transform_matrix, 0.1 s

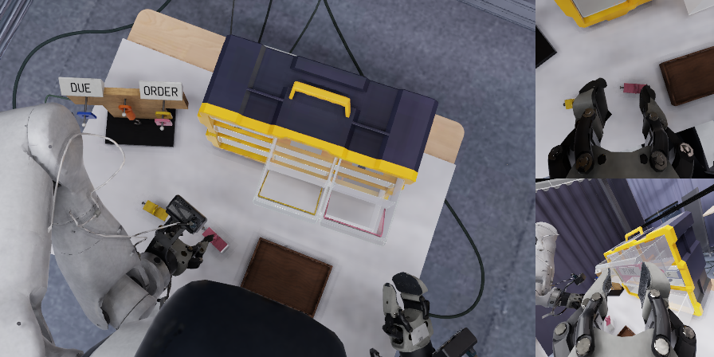R 272 -213 298, 72 59 36, 69 -55 -47, 37. L 237 152 140, 63 -21 -74, -31 -95 1, 41. Camera 204 -8 1376, 14 5 -99, 36 -93 0
right matrix: 0.085 0.686 0.723 0.272 -0.587 -0.552 0.592 -0.213 0.805 -0.475 0.356 0.298; gripper: 0.037
left matrix: 0.711 -0.306 0.634 0.237 -0.219 -0.952 -0.214 0.152 0.669 0.014 -0.743 0.140; gripper: 0.041

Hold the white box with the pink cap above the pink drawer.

right matrix: 0.086 0.686 0.722 0.272 -0.587 -0.551 0.593 -0.213 0.805 -0.475 0.356 0.298
left matrix: 0.681 -0.354 0.641 0.220 -0.254 -0.935 -0.247 0.140 0.687 0.005 -0.727 0.131; gripper: 0.040
